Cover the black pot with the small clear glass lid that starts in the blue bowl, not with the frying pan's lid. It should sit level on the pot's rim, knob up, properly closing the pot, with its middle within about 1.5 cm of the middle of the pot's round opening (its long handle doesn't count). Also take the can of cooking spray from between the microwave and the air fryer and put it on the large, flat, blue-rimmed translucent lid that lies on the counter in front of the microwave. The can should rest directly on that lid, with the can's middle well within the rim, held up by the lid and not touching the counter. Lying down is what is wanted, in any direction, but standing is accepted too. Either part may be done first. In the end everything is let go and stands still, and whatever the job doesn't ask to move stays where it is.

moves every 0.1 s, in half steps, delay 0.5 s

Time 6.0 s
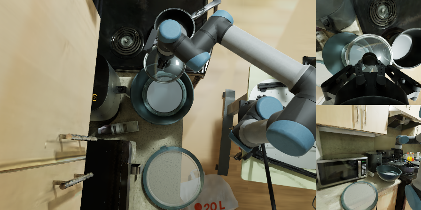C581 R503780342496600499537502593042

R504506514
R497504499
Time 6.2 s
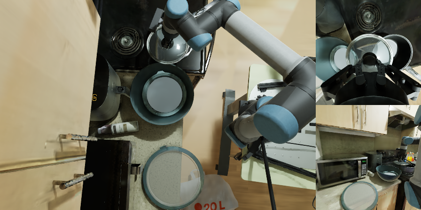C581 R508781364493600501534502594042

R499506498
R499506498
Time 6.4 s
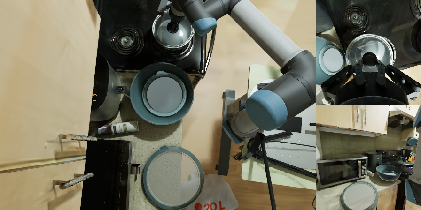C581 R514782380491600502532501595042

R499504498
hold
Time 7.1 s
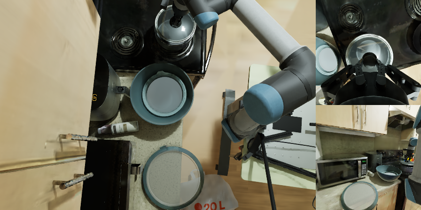C581 R516782385491600502532501595042

R499532498
R499526498
R500522500
R502518499
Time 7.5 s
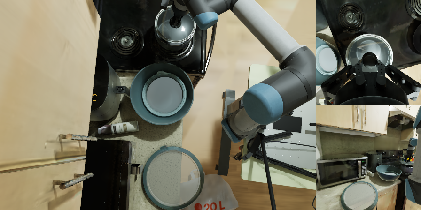C581 R516784385491600502532501595042

R502518499
R502510499
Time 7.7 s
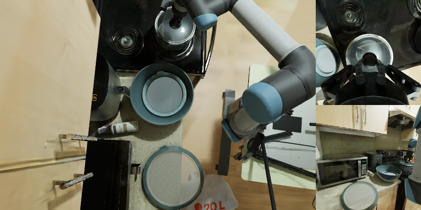C581 R516786385491600502532501595042

R500506500
R502502499501500497528
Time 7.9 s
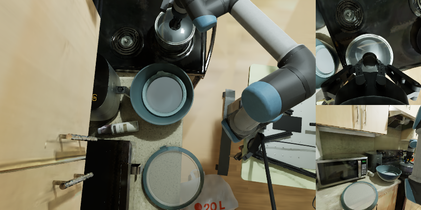C581 R516789385491600502532501595042

R500500500501500497528
R500500500499500498528
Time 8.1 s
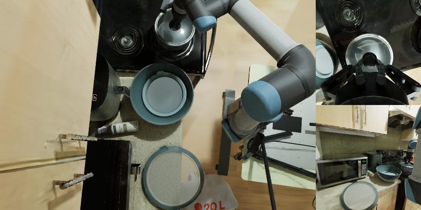C581 R516790385491600502532501595042

R500500500500500500521
R502484499500500500508
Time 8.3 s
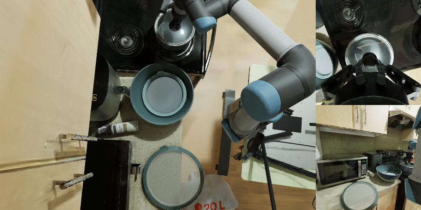C581 R516791385491600502532501595042

R503466501
R499444491
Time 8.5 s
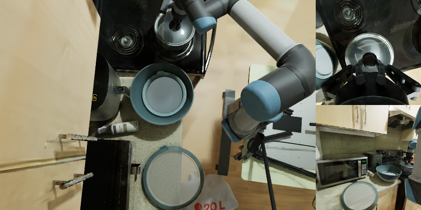C581 R516791384491600502532501595045

R496434482
R493438474
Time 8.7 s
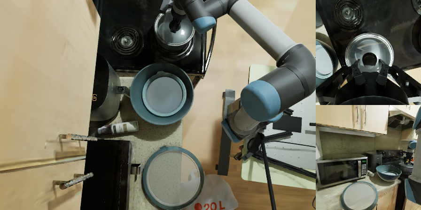C581 R515791384491600502532501595065

R493450474
R496472482
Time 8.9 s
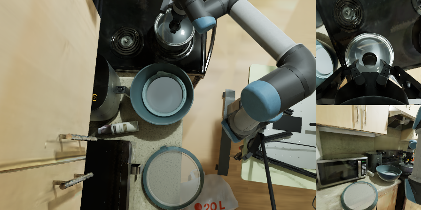C581 R516790384492600502532501595070

R499484491
R502494499
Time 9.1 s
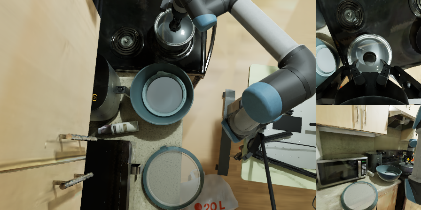C581 R515785384492600501532501595069

R502494499
R500496500
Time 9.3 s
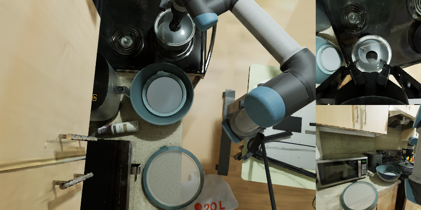C581 R515780381492600501532501595069

hold
hold
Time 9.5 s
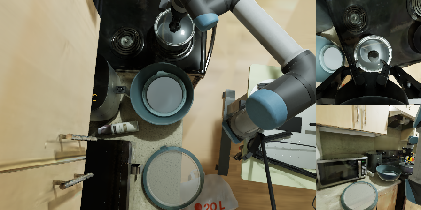C581 R514778380492600501532501595069

hold
hold
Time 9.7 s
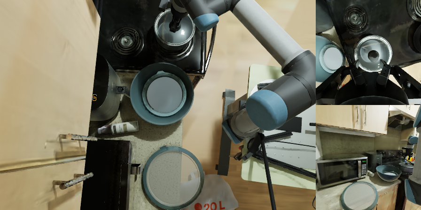C581 R514778380492600502532501595069

R488500491501498502500
R455504465504490502500
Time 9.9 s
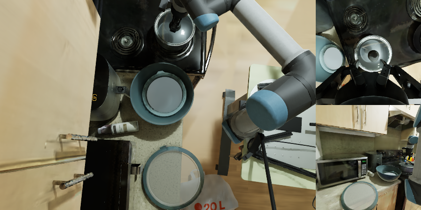C581 R514777380492600502532501595069

R409510422507480507500
R369518376509472511500
R345524332509466515500
R337526293511460517500
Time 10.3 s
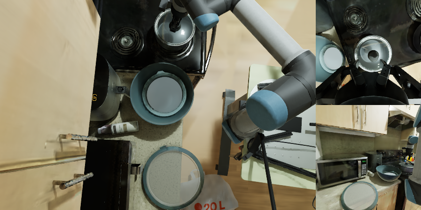C581 R514777380492600502532501595069

R346526259509456518500
R366526237505456520500
